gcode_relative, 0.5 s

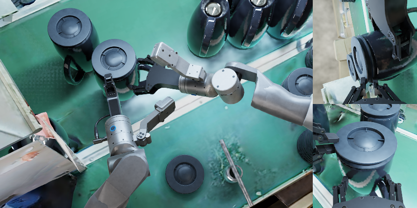R 531 -61 196, 67 60 -43, 67 -74 0, 72. L 528 13 250, 88 -22 -41, -40 10 -91, 14. Camera 197 61 1087, 25 -14 -96, -48 -88 0

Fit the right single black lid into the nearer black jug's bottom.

T1 G91 G1 X0.0 Y0.0 Z0.0 A0.0 B0.0 C0.0 S71.6
T2 G91 G1 X1.6 Y-0.8 Z7.3 A-0.3 B-0.9 C0.0 S28.0
